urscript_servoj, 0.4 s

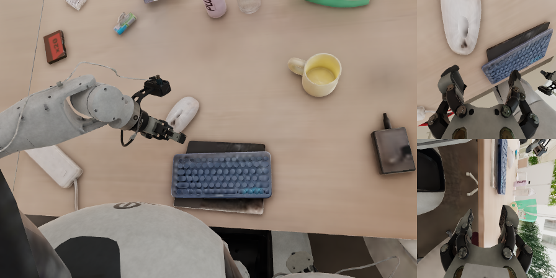R joints -103 -14 -5 -108 -175 56 54, 11 -222 48, 71 56 -42, 49 2 87, 61. L joints 15 -44 3 -106 -13 31 -55, 322 105 91, -8 -32 -95, -32 -89 33, 99. Camera 137 -201 859, 21 24 -95, 4 -97 -24
servoj([-1.8014, -0.2381, -0.0949, -1.8830, -3.0458, 0.9803, 0.9429]) # right
rq_move(126) # right
servoj([0.2698, -0.7648, 0.0455, -1.8512, -0.2347, 0.5351, -0.9627]) # left
rq_move(45) # left

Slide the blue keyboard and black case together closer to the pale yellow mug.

servoj([-1.8128, -0.2375, -0.0823, -1.8828, -3.0436, 0.9803, 0.9375]) # right
rq_move(124) # right
servoj([0.4283, -0.5678, -0.0221, -2.0320, -0.3779, 0.5199, -0.7815]) # left
rq_move(63) # left
